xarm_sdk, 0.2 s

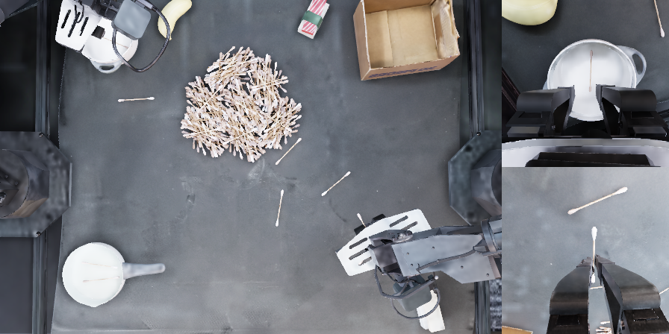R -85 -198 60, 2 -3 -100, -47 88 -4, 1. L 291 283 89, 1 -1 -100, -92 38 -1, 23. Camera -9 7 858, 5 1 -100, 0 -100 -1
right.set_servo_cartesian([-84.6, -198.1, 59.9, -177.9, 0.5, -151.9])
right.set_gripper_position(7)
left.set_servo_cartesian([291.0, 282.8, 88.7, -179.4, -0.3, -112.4])
left.set_gripper_position(305)

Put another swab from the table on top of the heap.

right.set_servo_cartesian([-29.7, -142.4, 73.3, -179.6, 0.5, -172.4])
right.set_gripper_position(0)
left.set_servo_cartesian([287.6, 286.6, 81.1, -180.6, -0.3, -112.3])
left.set_gripper_position(306)
